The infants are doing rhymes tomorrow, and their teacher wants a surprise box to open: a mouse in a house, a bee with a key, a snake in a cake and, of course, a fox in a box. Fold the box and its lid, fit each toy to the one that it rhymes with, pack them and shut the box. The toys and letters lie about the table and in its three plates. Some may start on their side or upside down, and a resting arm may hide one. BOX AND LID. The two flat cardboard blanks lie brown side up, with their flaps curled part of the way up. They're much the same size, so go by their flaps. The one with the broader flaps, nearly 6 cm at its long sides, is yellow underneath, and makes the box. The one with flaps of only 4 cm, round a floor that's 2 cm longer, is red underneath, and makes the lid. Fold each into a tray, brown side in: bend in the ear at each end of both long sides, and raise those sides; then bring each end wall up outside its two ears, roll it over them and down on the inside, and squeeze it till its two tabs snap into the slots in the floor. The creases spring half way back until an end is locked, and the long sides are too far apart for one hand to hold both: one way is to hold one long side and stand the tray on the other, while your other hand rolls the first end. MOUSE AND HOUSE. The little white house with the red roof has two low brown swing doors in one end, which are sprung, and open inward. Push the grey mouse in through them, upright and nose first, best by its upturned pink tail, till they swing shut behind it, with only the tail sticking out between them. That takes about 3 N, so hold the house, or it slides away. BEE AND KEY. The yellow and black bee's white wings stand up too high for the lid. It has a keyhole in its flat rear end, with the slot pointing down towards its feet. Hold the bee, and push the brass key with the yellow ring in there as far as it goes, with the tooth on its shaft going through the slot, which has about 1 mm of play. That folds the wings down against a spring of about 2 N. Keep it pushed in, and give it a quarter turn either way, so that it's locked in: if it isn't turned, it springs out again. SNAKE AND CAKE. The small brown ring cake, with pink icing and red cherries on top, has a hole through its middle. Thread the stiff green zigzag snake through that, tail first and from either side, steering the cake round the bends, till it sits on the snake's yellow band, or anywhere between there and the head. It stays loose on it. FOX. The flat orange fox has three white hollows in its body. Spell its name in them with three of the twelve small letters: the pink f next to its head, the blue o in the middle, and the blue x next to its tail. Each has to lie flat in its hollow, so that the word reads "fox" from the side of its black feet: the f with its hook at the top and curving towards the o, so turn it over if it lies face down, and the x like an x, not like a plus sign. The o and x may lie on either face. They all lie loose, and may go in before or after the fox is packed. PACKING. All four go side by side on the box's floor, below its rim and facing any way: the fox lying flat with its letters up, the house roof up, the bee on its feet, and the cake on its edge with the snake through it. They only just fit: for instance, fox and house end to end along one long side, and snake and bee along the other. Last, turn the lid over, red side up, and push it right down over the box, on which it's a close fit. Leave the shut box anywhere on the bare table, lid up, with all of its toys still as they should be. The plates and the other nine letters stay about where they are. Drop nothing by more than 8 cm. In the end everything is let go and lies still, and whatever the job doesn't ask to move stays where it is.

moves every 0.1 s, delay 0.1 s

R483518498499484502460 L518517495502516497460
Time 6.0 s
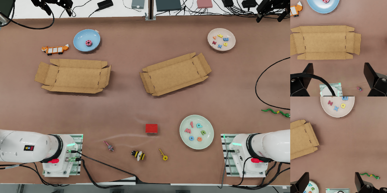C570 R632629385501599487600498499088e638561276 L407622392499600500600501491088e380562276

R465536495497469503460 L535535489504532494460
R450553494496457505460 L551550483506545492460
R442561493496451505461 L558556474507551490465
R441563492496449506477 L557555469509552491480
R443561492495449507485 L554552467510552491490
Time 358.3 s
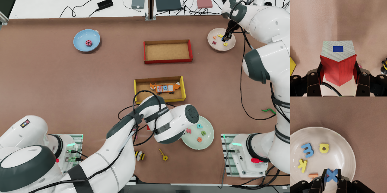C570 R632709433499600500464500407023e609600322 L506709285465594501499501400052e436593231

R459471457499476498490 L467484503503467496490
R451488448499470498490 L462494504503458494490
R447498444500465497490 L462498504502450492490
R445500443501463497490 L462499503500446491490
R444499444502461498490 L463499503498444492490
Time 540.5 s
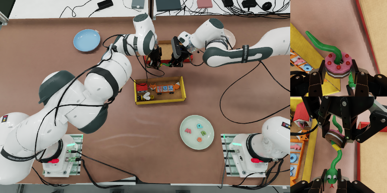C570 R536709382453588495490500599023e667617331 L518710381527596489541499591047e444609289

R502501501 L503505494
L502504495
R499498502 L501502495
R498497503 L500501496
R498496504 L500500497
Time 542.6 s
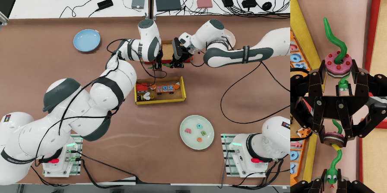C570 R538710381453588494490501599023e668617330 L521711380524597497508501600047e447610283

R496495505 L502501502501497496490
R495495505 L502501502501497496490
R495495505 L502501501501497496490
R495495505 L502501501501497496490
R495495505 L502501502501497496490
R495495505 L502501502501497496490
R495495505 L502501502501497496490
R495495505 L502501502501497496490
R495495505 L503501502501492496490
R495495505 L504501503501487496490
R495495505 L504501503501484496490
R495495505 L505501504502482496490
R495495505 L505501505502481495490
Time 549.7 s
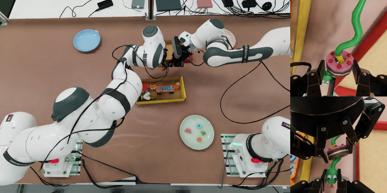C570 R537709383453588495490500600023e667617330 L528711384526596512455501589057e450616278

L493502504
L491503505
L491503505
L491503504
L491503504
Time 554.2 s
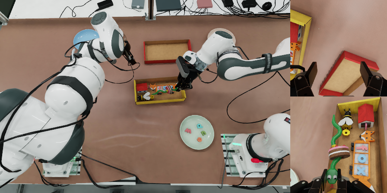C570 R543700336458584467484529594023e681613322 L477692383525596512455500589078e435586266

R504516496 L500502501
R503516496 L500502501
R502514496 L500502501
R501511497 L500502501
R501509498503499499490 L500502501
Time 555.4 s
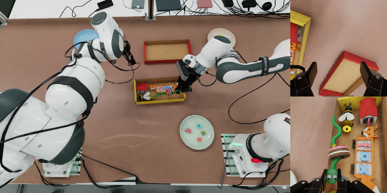C570 R544705334458584467484529594023e680614323 L477692383524596512455500589078e435586266

R502500502
hold
L502499501
L502499501
R499499499 L502499501
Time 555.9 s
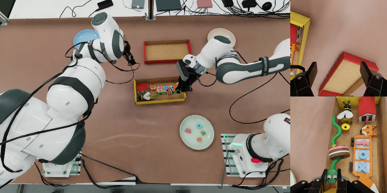C570 R544706335459586468485528595023e680612322 L477693383524596512455500589078e436586266

R499499499 L502499501
R499499499 L502499501
R499499499 L502499501
R499499499
R499499499
R499499499
R499499499
R499499499
R498509498500499502490
R498519498502498504490
R498527499502497503490
R498529498502498503490
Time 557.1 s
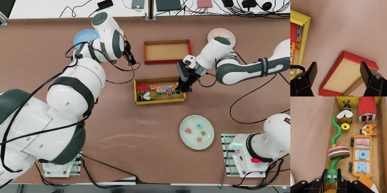C570 R544708335458585469484527595023e679612323 L477692383524596513455500589078e436586266

R497525499
R496518500
R496514500
R497512502
R497512503
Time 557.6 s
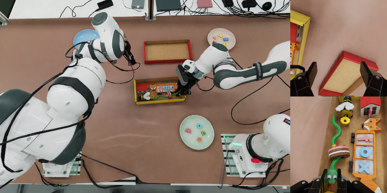C570 R545716334457585469483526595023e678615324 L477692383524596513454500589078e436587266

R497513504
R497513504
R496513504
R496511505
R496508506
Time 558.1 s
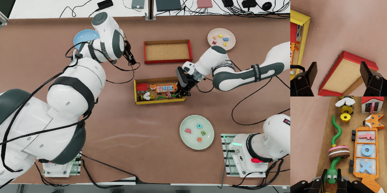C570 R545719333457585469483526595023e678616325 L477692384524596513454500589078e436587266

R496505507
R496504507
R496504507
R497503505
R497503503
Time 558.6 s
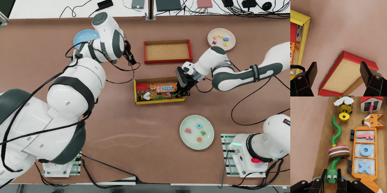C570 R545720334457585469482525595023e677617326 L477692384524596513454500589078e436587266

R498501501
hold
hold
R502500500
R502500500
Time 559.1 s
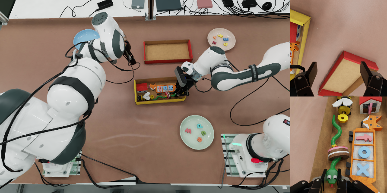C570 R543721335456584469482525595023e677619326 L477692384524596513454500589078e436587266

R502500500
R502500500
R502500500
R502500500
R502500500
R502500500500500499514
R502500500500500499510
R502500500500500499510
R502499500
hold
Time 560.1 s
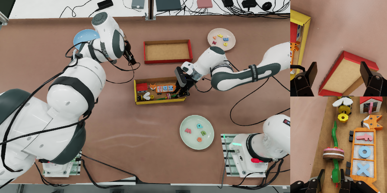C570 R543721334456585469482525595034e677619326 L477692383524596513454500589078e436587266

hold
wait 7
R501490500
R501481500
R501471500
R502465498
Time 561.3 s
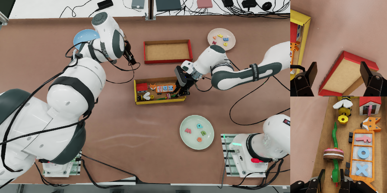C570 R543718335457585470481525595033e678617326 L477692383524596513454500589078e436587266

R503455496
R504447494
R513460516505490499500
R521477539512481499500
R526492558517473499500
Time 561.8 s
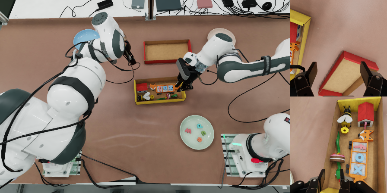C570 R545702339459587471477521595033e681613322 L477692383524596513454500589078e436587266

R526499569518470500500
R525500573518467499500
R523501575519465498500
R520502575518464497500
R517503575518464496500
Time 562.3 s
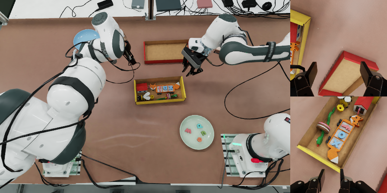C570 R557700361470593478445502584033e681611321 L477692383524596513454500589078e436587266

R517504575516463495500
R517506576515463495500
R518508577513462494500
R518509577512462493500
R518511577511462492500
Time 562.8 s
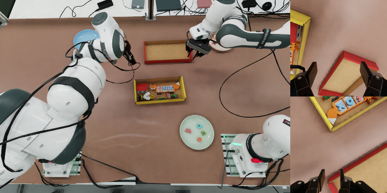C570 R569698392487599490410492543033e673612326 L477692383524596513454500589078e436587266

R518512577510463492500
R513530565507469493500
R508547553505474494500
R500546533502484497500
R493537517500490500500
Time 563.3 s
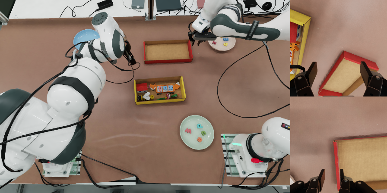C570 R579703416501600500400501504033e663614331 L477692383524596513454500589078e436587266

R489523509500495502500
R490513507500497502500
R491509507501498502500
R491508506
R491509505
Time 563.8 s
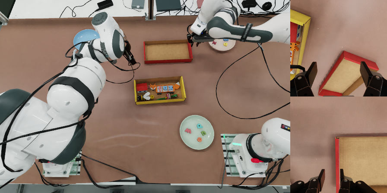C570 R579708419501600500400501499033e661619333 L477692383524596513454500589078e436587266

R493508503
R496506502
R499503501
hold
R501498500
